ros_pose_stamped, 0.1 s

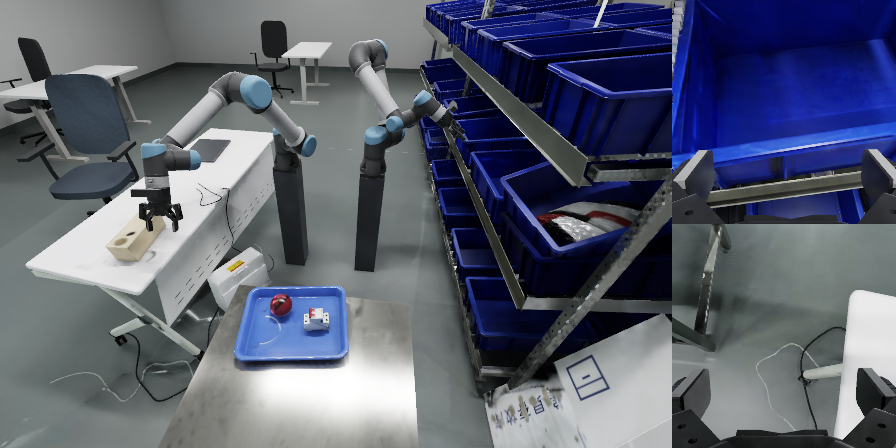R 790 -499 142, 43 4 -90, 9 -100 0, 85. L 41 683 255, 11 81 -57, 99 -13 0, 85. Camera 1552 232 845, -78 -10 -62, -12 99 0
right_pose: {position: {x: 0.7901, y: -0.4989, z: 0.1420}, orientation: {x: -0.975, y: -0.042, z: -0.219, w: 0.009}}
right_gripper: {position: 0.0848}
left_pose: {position: {x: 0.0408, y: 0.6827, z: 0.2549}, orientation: {x: -0.667, y: -0.583, z: -0.350, w: 0.304}}
left_gripper: {position: 0.0849}

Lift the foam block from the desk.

right_pose: {position: {x: 0.7378, y: -0.6155, z: 0.1194}, orientation: {x: -0.975, y: -0.042, z: -0.218, w: 0.010}}
right_gripper: {position: 0.0850}
left_pose: {position: {x: 0.1030, y: 0.6732, z: 0.2581}, orientation: {x: -0.681, y: -0.568, z: -0.353, w: 0.299}}
left_gripper: {position: 0.0850}
